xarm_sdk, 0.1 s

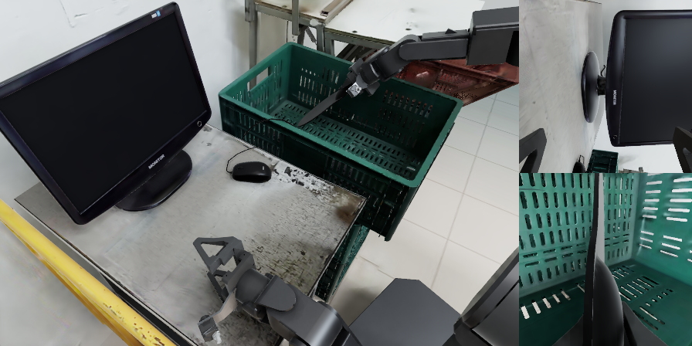R 618 -272 66, 61 17 -78, 75 21 63, 18. L 385 390 113, 96 24 -17, 16 4 99, 99. Camera 101 502 677, 51 -43 -75, -64 -77 0
right.set_servo_cartesian([617.6, -271.9, 66.3, 140.9, 0.2, 105.7])
right.set_gripper_position(150)
left.set_servo_cartesian([385.5, 390.0, 112.6, 99.7, 0.0, 104.0])
left.set_gripper_position(844)

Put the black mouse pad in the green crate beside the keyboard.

right.set_servo_cartesian([613.7, -273.6, 49.1, 141.8, 0.4, 105.7])
right.set_gripper_position(0)
left.set_servo_cartesian([385.6, 390.0, 112.4, 99.7, 0.0, 104.0])
left.set_gripper_position(847)
